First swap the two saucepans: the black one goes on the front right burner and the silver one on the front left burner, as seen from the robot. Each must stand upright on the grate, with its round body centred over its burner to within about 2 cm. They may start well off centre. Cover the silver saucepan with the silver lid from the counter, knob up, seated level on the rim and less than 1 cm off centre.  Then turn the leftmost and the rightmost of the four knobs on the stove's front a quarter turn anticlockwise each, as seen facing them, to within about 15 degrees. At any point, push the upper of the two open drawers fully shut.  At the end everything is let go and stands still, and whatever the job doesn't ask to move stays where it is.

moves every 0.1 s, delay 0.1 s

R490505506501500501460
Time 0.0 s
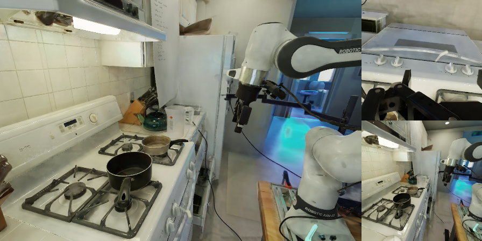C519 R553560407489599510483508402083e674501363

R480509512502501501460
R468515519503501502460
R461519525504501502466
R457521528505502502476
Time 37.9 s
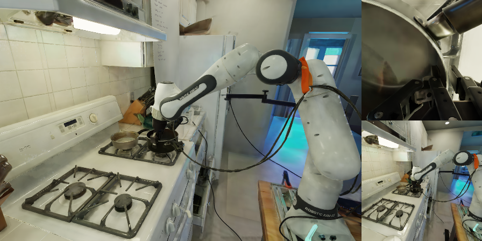C519 R469612464484598510471505404025e578503408

R503502502500501499511
R504502503
R504502503
R504502503
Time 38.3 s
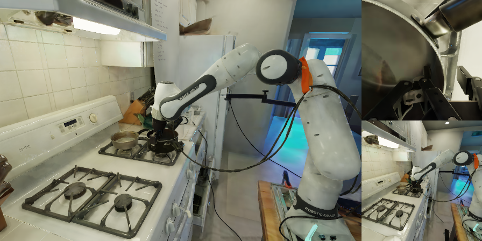C519 R469612464483598509471504404036e578503408

R504502503
R504502503
R504502503
R504502502
R503501501
R502488500
R501476498
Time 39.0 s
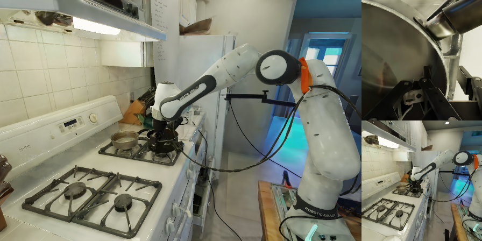C519 R469612464484598509471504404036e579502408

R496456498501497500500
R492439497502494500500
R482446499503487501500
R474460502504481501500
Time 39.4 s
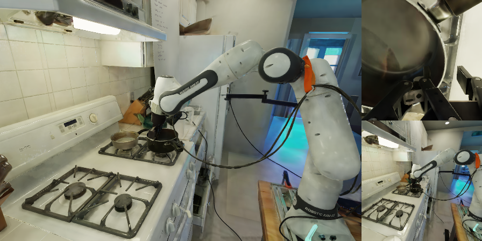C519 R466600465480597511475506403036e580501408

R469480506504478502500
R465495510504476502500
R461504513504475503500
R457508516504475504500
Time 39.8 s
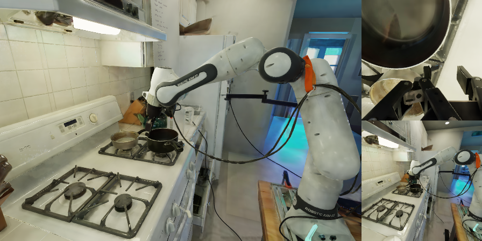C519 R458594466475596511498511401036e578503409

R453510517504475505500
R453510516504476506500
R462507513503482505500
R466506511503484505500
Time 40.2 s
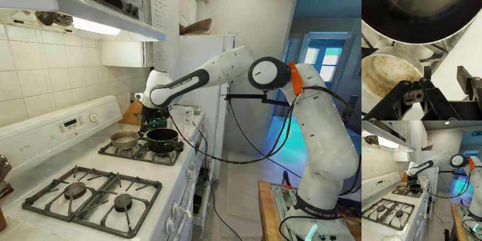C519 R447598470469595509521516403036e573510414

R470504509503486504500
R472503508503487504500
R476502506502490503500
R479502506502491503500
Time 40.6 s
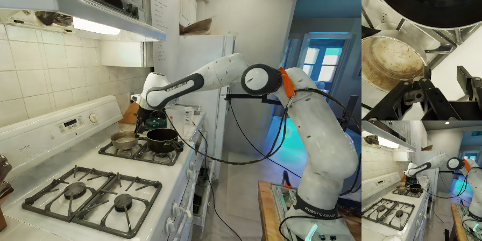C519 R441600472465594507532519407036e570516417

R481502505501492503500
R483501505501493502500
R484501505501493502500
R487500504501495502500
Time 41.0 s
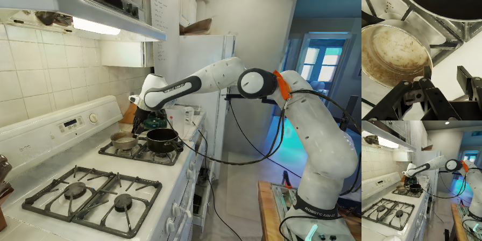C519 R438601473463593506537521409036e568519419

R488500503501495501500
R488500502501495501500
R489500501501495501500
R492500501500497501500
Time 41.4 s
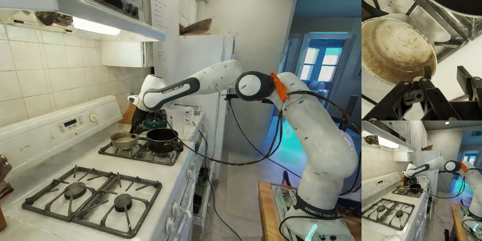C519 R436601474462592506540522411036e567521420

R494499501
R495498501
R496498500
R496498499
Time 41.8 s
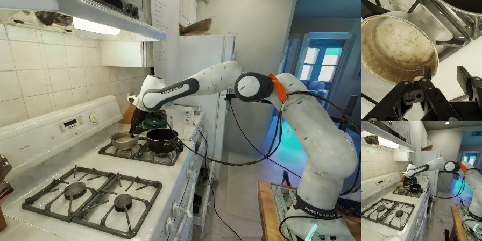C519 R435602474461592505541522412036e567523420

R496498499
R496498499
R496498499
R496498499
R496498499
R497499500
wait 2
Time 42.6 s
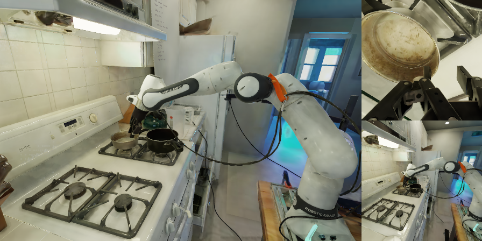C519 R434601474460592505542523412036e566523420

hold
hold
hold
hold
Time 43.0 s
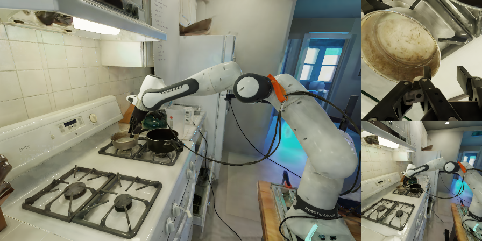C519 R434601474460592505542523412036e566524421

hold
hold
hold
hold
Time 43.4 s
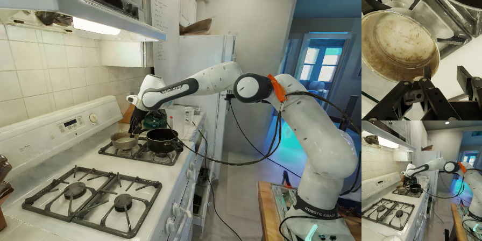C519 R434601474461592505542522412036e566524421

R497508500
R493515499
R488526500
R485531501501499500500
R485527502
R485524503
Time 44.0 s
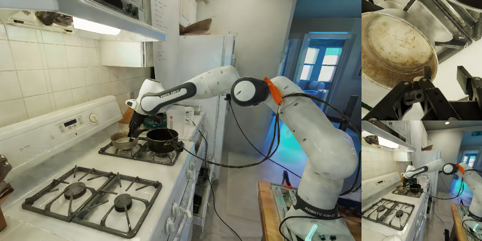C519 R432609473462592502543520412036e564529421

R485519505503500501500
R487515505503500501500
R488513506504501501500
R490511506504501500500
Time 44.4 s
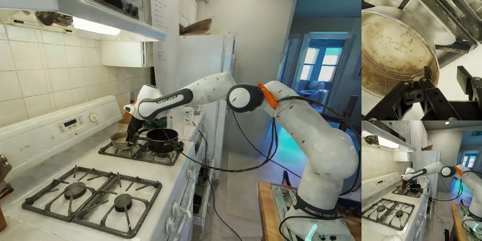C519 R429615473462592501543519412036e561534422

R491509505504501500500
R492506505504501500500
R493505505504501500500
R494505505503501500500
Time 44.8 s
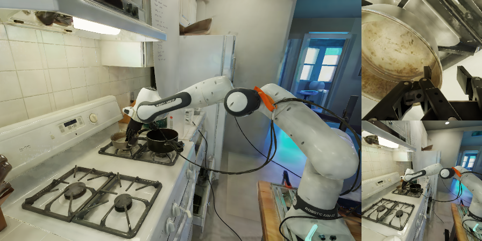C519 R428617474461592502543520412036e560538422

R496504504503501500500
R497503504503501500500
R498499503503500500464
R499496503503500500464
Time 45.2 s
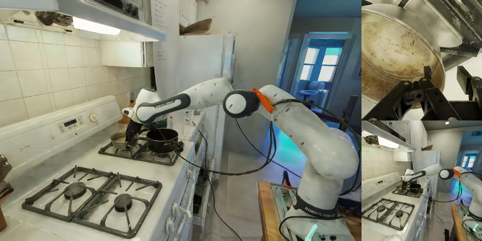C519 R427618474461592502543520412033e559539422

R499496503503500500467
R500497502503500499477
R500498502503500499486
R500499501503500499500
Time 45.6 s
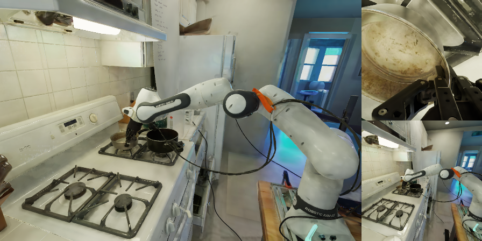C519 R427618474461592502543521412004e559539422

R501500500503500499500
R501500500503500499500
R499488495
R497475489501501499496
R494469477
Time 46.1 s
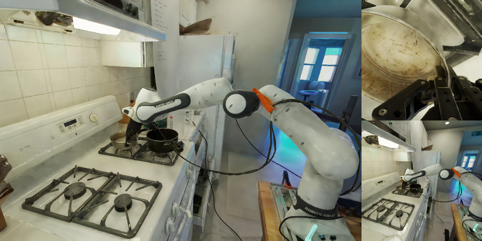C519 R427617474461592502543521412004e559539422

R491464466
R489461459501503500496
R493468468501504500496
R496477467501504499496
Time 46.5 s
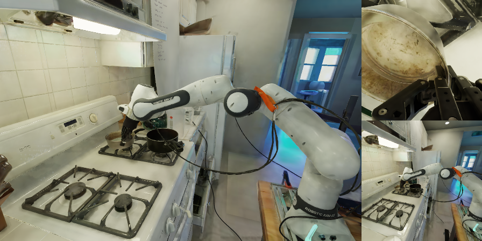C519 R423611465461592501544520412004e558537419

R498485466502505499496
R497489462503505499496
R498489469504505499496
R497488468505505500496
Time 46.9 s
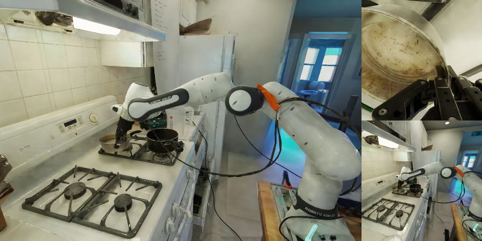C519 R419610451462593499543517411004e557534414

R496487468505506501496
R495486465505506502496
R497486474505506502496
R500486471505506502496
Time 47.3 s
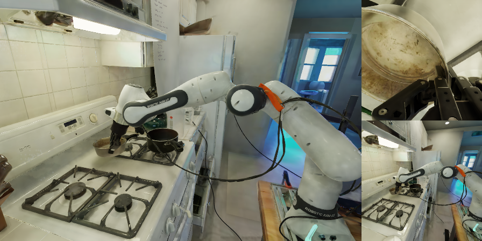C519 R417610439463593500542516411004e555531409

R503486470505506502496
R504487465506506502496
R505486472506506502496
R509486470505506502496
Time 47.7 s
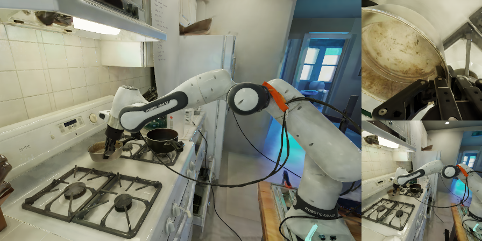C519 R416611427464593501539517410004e555528404

R514486469505506502496
R518487466505506502496
R517486475505506503496
R521486474505506503496
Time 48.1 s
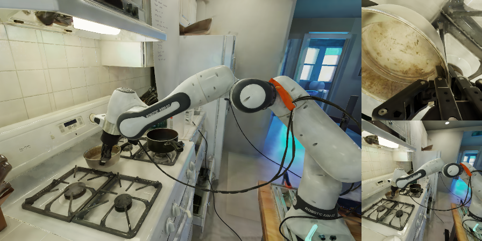C519 R417611417464593503537517409004e556524400

R526486474505506503496
R530487470505507503496
R527486477504506503496
R531486476504506503496
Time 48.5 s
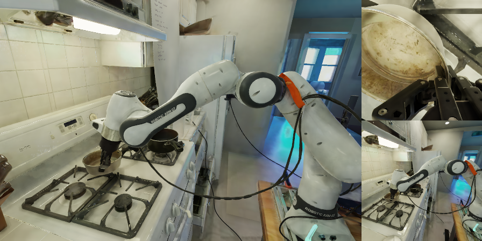C519 R422612407465593505534518408004e558519395

R534486476504506503496
R537486473504506503496
R532486479503505503496
R533486478503505504496
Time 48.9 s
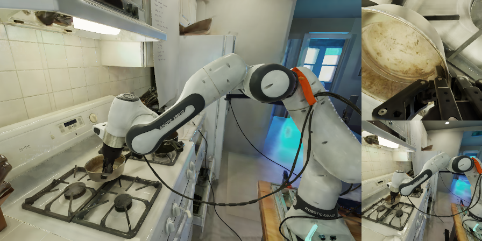C519 R429612395466594507532519407004e562512389

R535486477503506504496
R538487473503506504496
R532486479503505504496
R533486477502505504496
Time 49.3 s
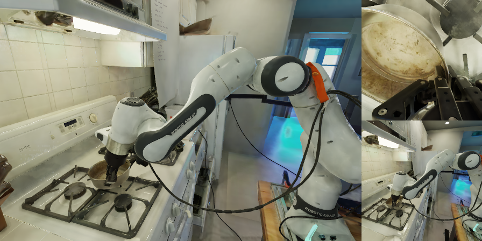C519 R436613388466594509529520406004e566507385

R534486476502506505496
R535487475502506505496
R531488479502505504496
R528492482502504504496
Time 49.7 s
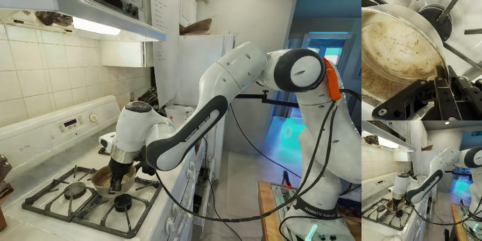C519 R443613379467594511526521406004e570503381

R524494487501504505496
R521497491501504505496
R518497493501503505496
R514494497501503504496
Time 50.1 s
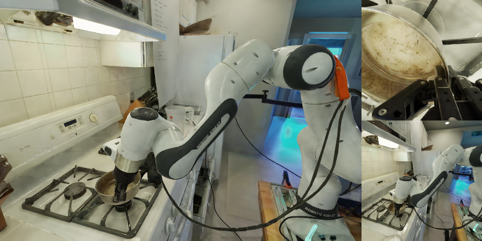C519 R449616372467593513524522405004e572501378

R512495498500503504496
R511497498500502504496
R511499498500502504496
R512501497500502503496
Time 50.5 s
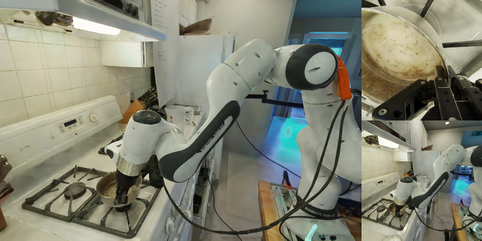C519 R450617372466593514523523405004e573501377

R512500497499502503496
R512502497499502503496
R512505496499502503496
R512505496499502502496
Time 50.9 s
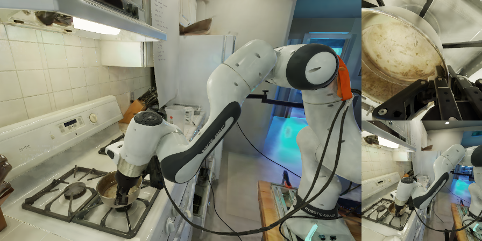C519 R450617371465593514523523406004e573500377

R512505497499502502496
R512505497499502502496
R512505497499502502496
R512505497499502502496
R512505497499502502496
R512505497499502502496
R512505497
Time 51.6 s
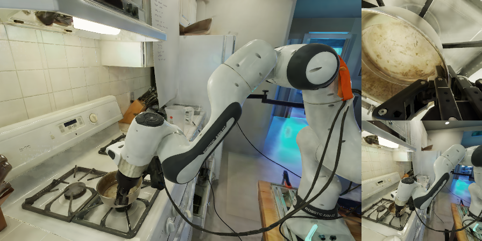C519 R450617371464592515523524406004e573500377

R512505497
R511505497
R511505498
R509505499
